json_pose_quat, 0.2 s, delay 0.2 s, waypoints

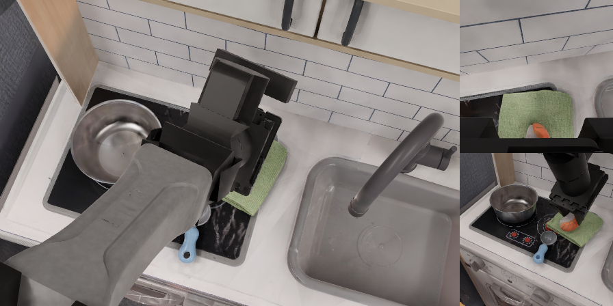R 418 -68 101, 51 -10 -85, -17 -98 1, 29. Camera 177 -136 812, 34 10 -93, 28 -96 0
{"arm": {"position": [0.418, -0.068, 0.101], "rotation": [0.030, 0.959, -0.081, 0.269], "gripper": 0.029}}

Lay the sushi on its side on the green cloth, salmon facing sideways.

{"arm": {"position": [0.415, -0.066, 0.095], "rotation": [0.027, 0.962, -0.077, 0.261], "gripper": 0.019}}
